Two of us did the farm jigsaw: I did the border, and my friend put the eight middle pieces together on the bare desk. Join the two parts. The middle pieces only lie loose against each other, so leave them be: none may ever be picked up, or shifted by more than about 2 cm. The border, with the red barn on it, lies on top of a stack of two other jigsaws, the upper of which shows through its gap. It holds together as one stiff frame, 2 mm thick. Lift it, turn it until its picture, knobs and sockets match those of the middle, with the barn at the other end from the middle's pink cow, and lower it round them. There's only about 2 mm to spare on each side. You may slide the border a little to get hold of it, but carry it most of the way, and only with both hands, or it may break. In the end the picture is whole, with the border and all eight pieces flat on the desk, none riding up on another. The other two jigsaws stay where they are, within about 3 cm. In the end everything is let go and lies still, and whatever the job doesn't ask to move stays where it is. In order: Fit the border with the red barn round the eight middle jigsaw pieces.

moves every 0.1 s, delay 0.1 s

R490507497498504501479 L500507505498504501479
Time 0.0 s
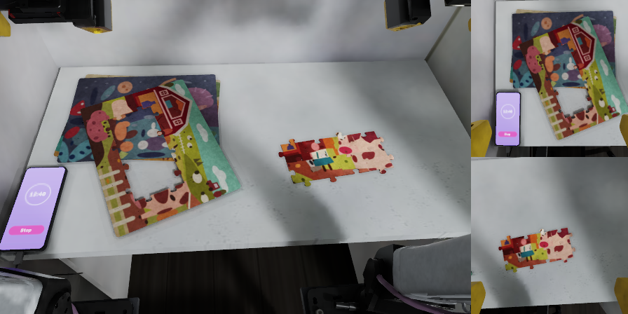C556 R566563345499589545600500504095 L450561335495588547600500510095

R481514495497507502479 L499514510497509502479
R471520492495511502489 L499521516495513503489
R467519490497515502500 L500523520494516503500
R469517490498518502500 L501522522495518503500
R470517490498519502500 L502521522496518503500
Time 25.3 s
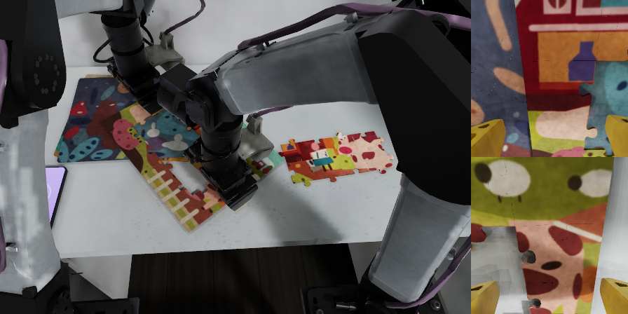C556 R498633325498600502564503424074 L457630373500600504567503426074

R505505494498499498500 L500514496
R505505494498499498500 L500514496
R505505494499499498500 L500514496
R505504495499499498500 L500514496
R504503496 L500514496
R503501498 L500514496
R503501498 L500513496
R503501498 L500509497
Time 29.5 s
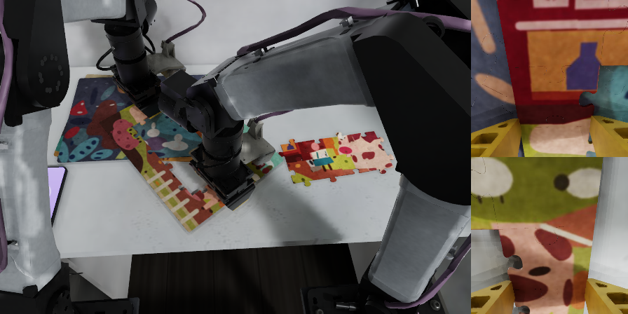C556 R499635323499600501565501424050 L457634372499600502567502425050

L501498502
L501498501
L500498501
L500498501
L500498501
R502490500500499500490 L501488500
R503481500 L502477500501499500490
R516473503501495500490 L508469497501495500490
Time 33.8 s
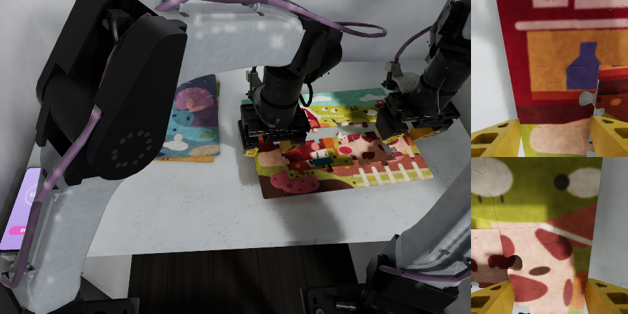C556 R584627349498600499599502516050 L520625338497600500598503517050

R506508512505496499490 L510506503504495499490
R504506511504497499490 L508504503504496499490
R502505509504497500490 L506502503504497500490
R502504509503498500490 L505501503503497500490
R501504508503498500490 L505501503503497500490
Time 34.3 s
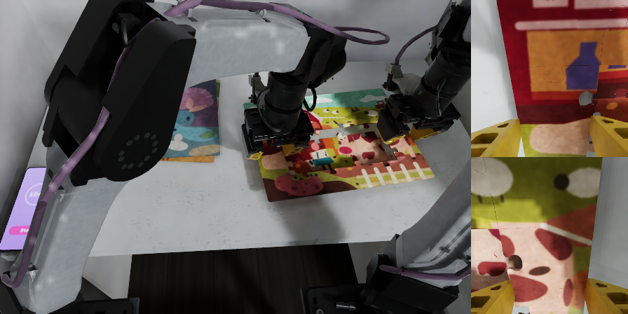C556 R585628350499600500598501518050 L521627338498600500598502519050

R501504508503498500490 L505501503503498500490
R501502508503498500490 L504500504503498499490
R501502508503498500490 L504499504504498499490
R501502508503498500490 L504499503504498500490
R501502508503498500490 L504499503503498500490
R501502508503498500490 L504499503503498500490
R501502508503499500490 L504499504504498499490
R501502507503499500490 L504499504504498499490
R501501507503499499490 L504499504504498499490
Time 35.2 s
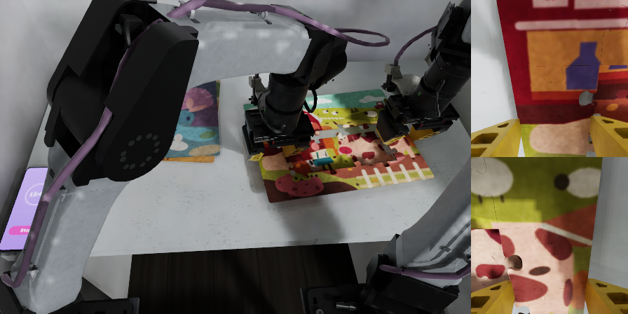C556 R585629350498600500598502518050 L521627338497600500598503520050

R501501506503499499490 L504499503503498499490
R501501505 L503499503503498500490
R501501505 L503498503503498500490
R501501505 L504498503503498499490
R501501505 L504498503503498499490
R501501505 L504498503503498499490
R501501504 L504498503503498499490
R501501505 L504499503503498499490
R500501504 L504499503503499499490
R500501503 L503499502
R501501502 L503499501
R501501502 L503499501
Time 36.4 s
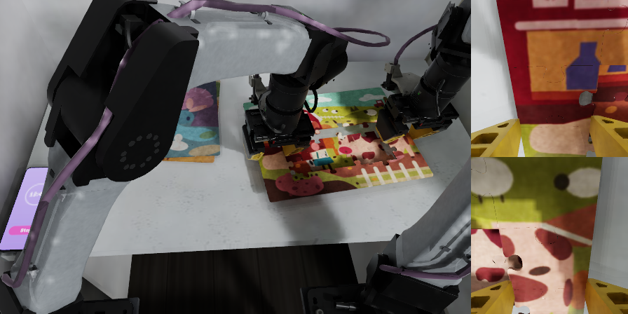C556 R585628351498600502598501519050 L521627339497600502598503521050

R500501502 L502498501
L503499501
L503499501
L502499501
L503499501
L503499501
L502499501
L502499501
L502499500
L503498500
L503498500
L503498500
L503498500
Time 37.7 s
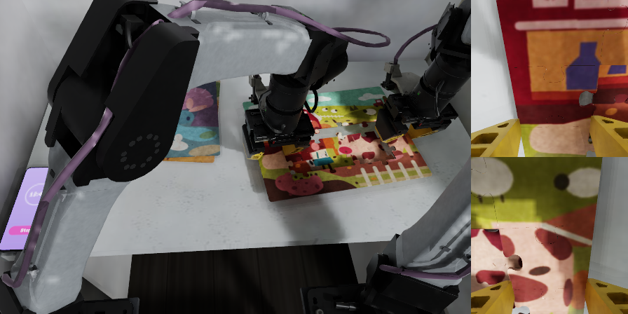C556 R585629351498600503598502519050 L521627339496600502598503521050

L503498500
L503498500
R503502499 L504500500
R504504499 L506503499
R506506499 L507505499
R507508499 L508507499
R508509499 L509509499501500500490
R507510498 L508510499
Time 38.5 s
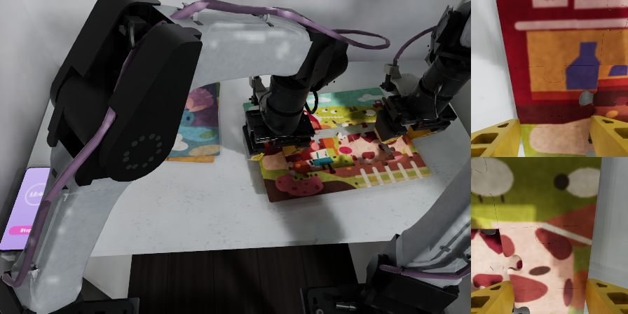C556 R586630352498600504598501519050 L522629339496600502598503521050

R505511498 L507511498
R504509497 L505508498
R503506496 L504505498
R503504496 L503504498
R502504496 L503503498
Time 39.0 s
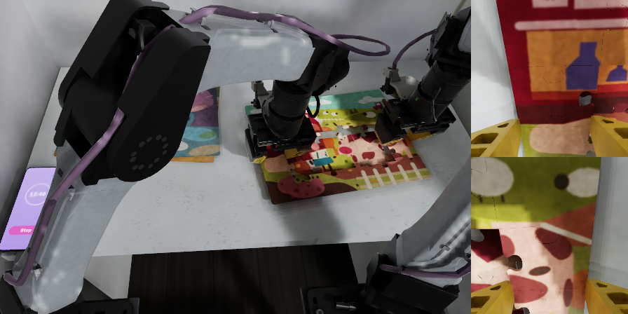C556 R587632352499600505598500520050 L523631339496600502598503521050

R502504496 L503503498
R502504496 L503503497
R502504495 L503503497
R502504496 L503503498
R502504496 L503503498
R502503496 L503503498
R502503495 L503502498
R502502495 L503502498
R502502495 L503502498
R502502495 L502502498
R502503495 L502502498
R502502496 L502502498
R501502496 L502502498
R501502496 L502502499
R501502496 L502502499
R501502496 L501502499
R501502496 L501501499
R501502496
R501501497
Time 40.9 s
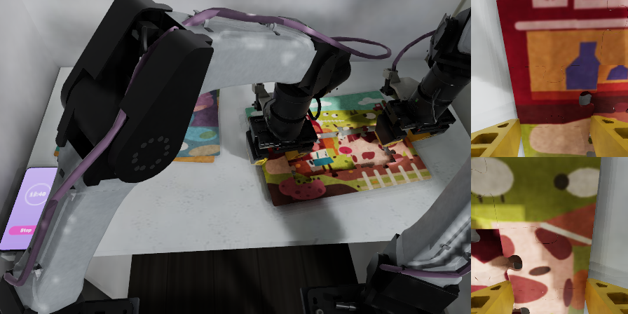C556 R587633352500600504598500521050 L523631339496600502597503522050

R501501498
R501500498
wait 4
R500502498 L500500501
R500504497 L500501501
R500504498
R500504498
R499503498
R499503498
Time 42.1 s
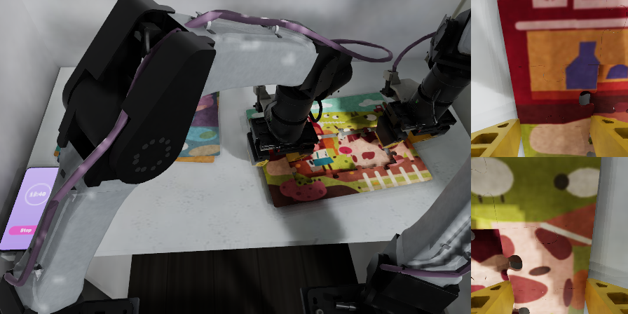C556 R588633351500600503598499520050 L524632338496600503598503521050

R499503498
R499503498
R499503498
R499502499
R499502500
R499501500
hold
hold
hold
R499501501500499500490 L500499501500499500490
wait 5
R500501502 L500499501
R499501502 L500500501
R499500503
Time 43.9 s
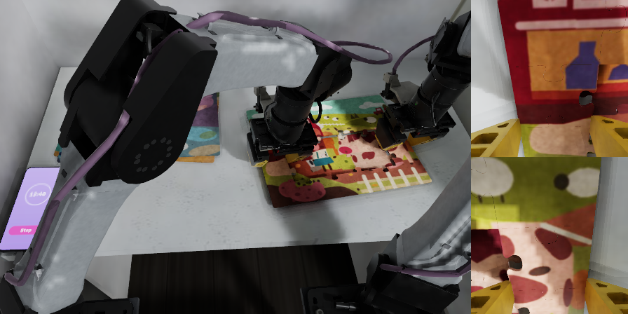C556 R587634351500600502598500519050 L523632338495600502598504520050

R500499502
R500499502
R500499502
R500499502
R500499503
R500499502
R500499502
R500499502
R500499502
R500499502
R500499502
R500499502
R500499502
R500499503
R500499502
R500499502
R500498502
R500499502
R500499502
R500498502
R500498502
R500498502
R500498502
R500498502
R500498502
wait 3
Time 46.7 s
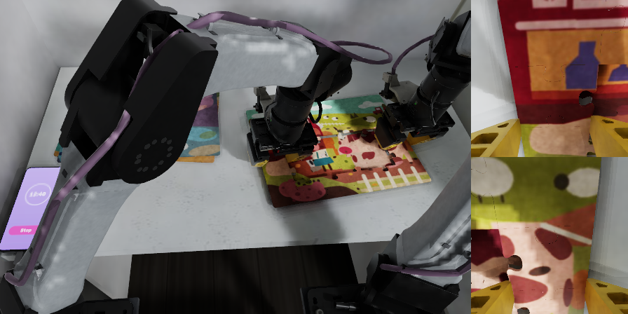C556 R587634351500600503598500520050 L523632339495600503598504521050

hold
R500500500500500499540 L500500500500500500540
R500500500500500499540 L500500500500500500540
R499488500500500501532 L498488498500500501532
R500475499500501502507 L492480493497500503507
R500456500501502503500 L490462491496501505500
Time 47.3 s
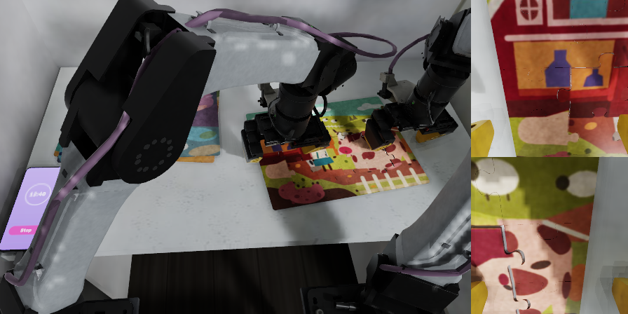C556 R588633352503600502598497522094 L527629342500600507598498522094

R499441499501502503500 L487448490496501505500
R497430495501502503500 L485441487495501506500
R496426492501502503500 L480441484494501508500
R494435488500502504500 L477451481494501508500
R492446485498502505500 L476464480494501508500
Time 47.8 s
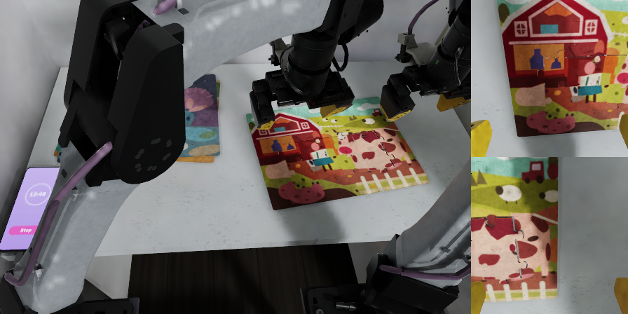C556 R590610356505600506597494521094 L530602345507599513597490522094

R492466483497502505500 L475491480492501510500
R492480484497502505500 L478502483492501510500
R493490486498502505500 L483507486493501509500
R495491490500502504500 L486507488494501507500
R496491494502502504500 L488507490495501507500
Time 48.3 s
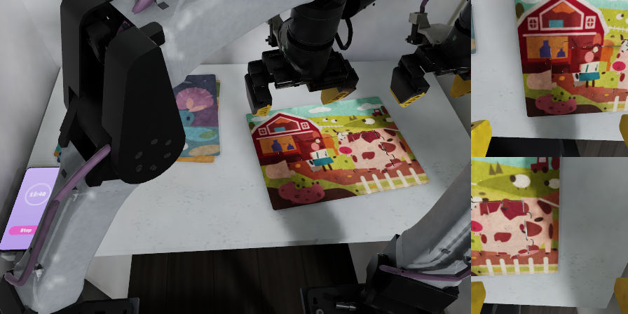C556 R589604353503600501598497522094 L527598342504599510597494522094

R496491495502502503500 L488507491495501506500
R496490495502502503500 L488507491495501506500
R497490495502502503500 L489508491495501506500
R497490496503502503500 L489508491495501506500
R497491496503502503500 L489508491495501506500
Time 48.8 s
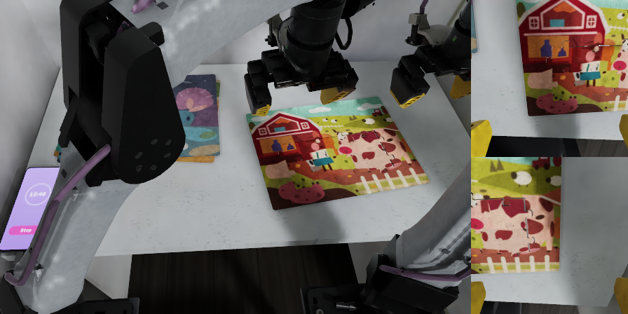C556 R588604353503600500598497522094 L527598342504599510597494522094

R497490497503502503500 L489508491495501506500
R497490497503502503500 L489508490495501506500
R497490497503502503500 L489508490495501506500
R497490497503502503500 L490507491496501506500
R497490497503502503500 L491507492496501505500
R498491497503502502500 L491507493496501505500
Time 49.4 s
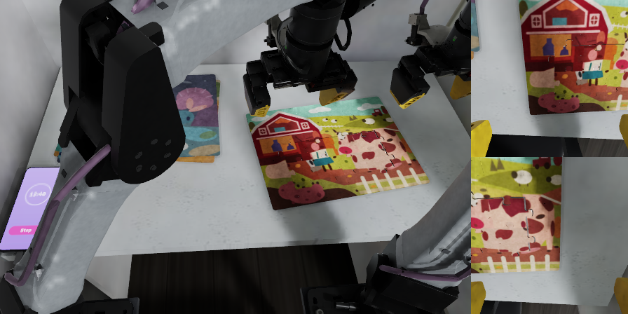C556 R588604352503600500598497522094 L527598341503600509597495522094

R497492498503501502500 L491507493496501505500
R497495500502501502500 L491507493496501505500
R498498500 L492507494496501505500
L492507494497501505500
L493507494497501505500
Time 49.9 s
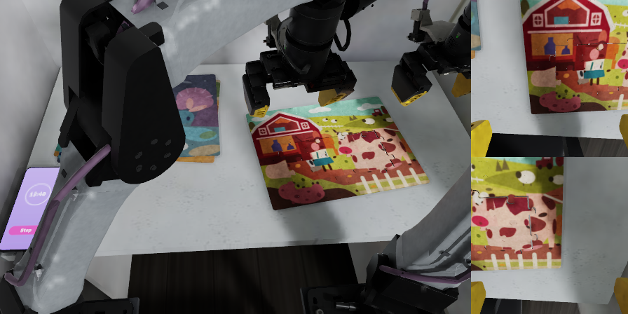C556 R588602352502600502598497522094 L526598341502600509597496522094

L493507494497501504500
L493507495497501504500
L493507495497501504500
L493507495497501504500
L493507494497501504500
L493507494497501504500
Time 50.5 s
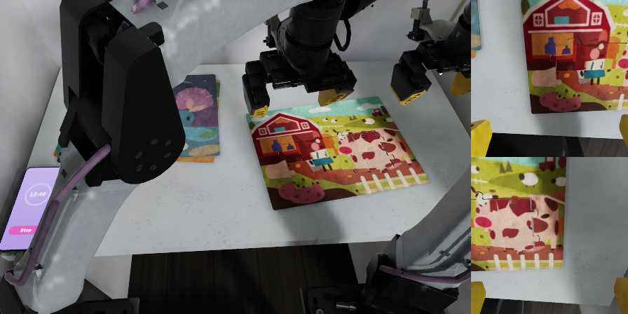C556 R587602352501600502598499522094 L526598341502600509597496522094

L493507495497501504500
L493505495497501504500
L494505495497501504500
L494505495497501504500
L495505496498501503500
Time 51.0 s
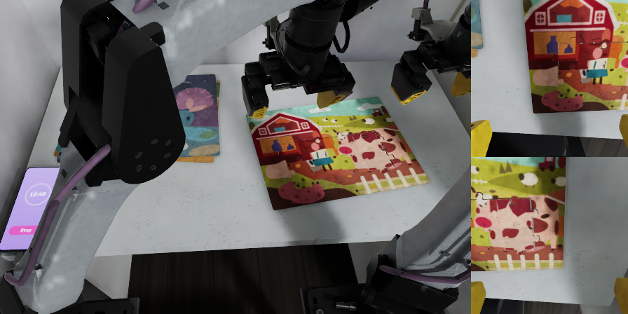C556 R587602352501600502598499521094 L526599340501600508598497522094

L495505497498501503500
L495505497498501503500
L495505497498501503500
L496505496498501503500
L496505496498501503500
L495505497498501503500
L495505497498501503500
L495505497498501503500
L496505497498501503500
L496505496498501503500
L496505497498501503500
L496505497498501503500
L496505497498501502500
L497505498
L497505498
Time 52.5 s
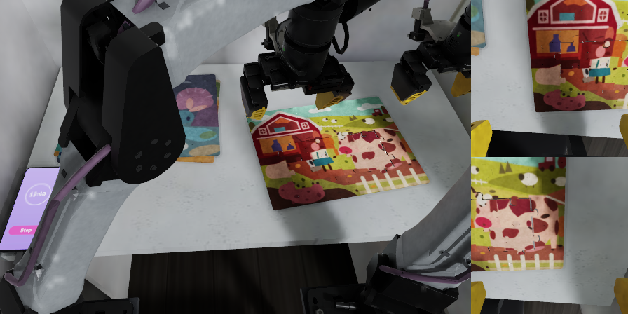C556 R587602352501600502598499521094 L525599340500600507598499522094

L498503498
L498503498
L498503498
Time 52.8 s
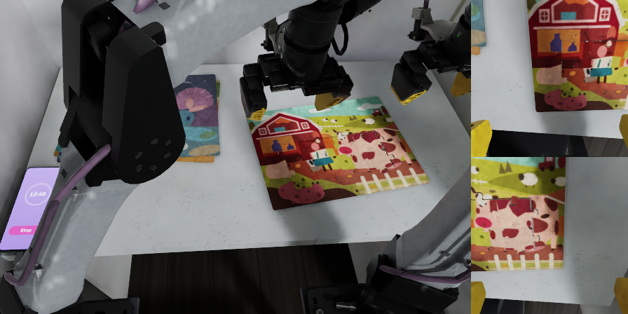C556 R587602352501600502598499521094 L525599340500600507598499522094

done
